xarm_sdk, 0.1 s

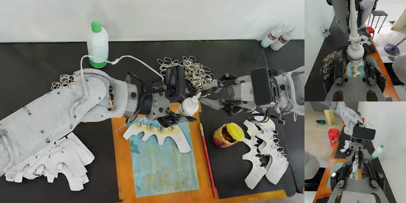R 355 -5 351, -1 99 -14, 99 3 13, 10. L 354 -6 264, -4 -97 -23, -100 4 0, 42. Camera 149 193 885, 33 -16 -93, -4 -99 15
right.set_servo_cartesian([355.3, -5.0, 351.0, 138.2, -79.0, 133.2])
right.set_gripper_position(69)
left.set_servo_cartesian([354.1, -5.8, 263.7, 178.9, -76.4, -90.9])
left.set_gripper_position(295)

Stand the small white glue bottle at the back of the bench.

right.set_servo_cartesian([354.0, -4.2, 348.2, 137.2, -77.8, 134.7])
right.set_gripper_position(0)
left.set_servo_cartesian([353.9, -5.8, 263.6, 178.8, -76.4, -90.9])
left.set_gripper_position(156)
